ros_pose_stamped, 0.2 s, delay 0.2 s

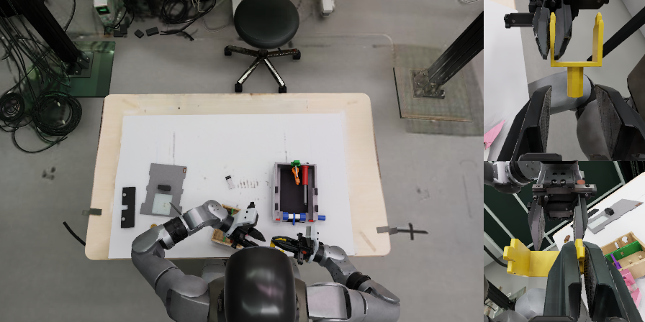R 142 -66 152, 30 95 6, 82 -22 -53, 4. L 132 -26 153, -46 -81 -36, -82 23 53, 33. Camera 65 38 1115, 31 -1 -95, -1 -100 1
right_pose: {position: {x: 0.1417, y: -0.0655, z: 0.1515}, orientation: {x: -0.642, y: -0.238, z: -0.445, w: 0.577}}
right_gripper: {position: 0.0039}
left_pose: {position: {x: 0.1317, y: -0.0262, z: 0.1533}, orientation: {x: 0.608, y: -0.558, z: 0.127, w: 0.551}}
left_gripper: {position: 0.0333}

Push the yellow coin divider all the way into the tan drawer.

right_pose: {position: {x: 0.1417, y: -0.0655, z: 0.1515}, orientation: {x: -0.643, y: -0.239, z: -0.445, w: 0.577}}
right_gripper: {position: 0.0000}
left_pose: {position: {x: 0.1234, y: -0.0370, z: 0.1471}, orientation: {x: 0.609, y: -0.557, z: 0.126, w: 0.551}}
left_gripper: {position: 0.0347}
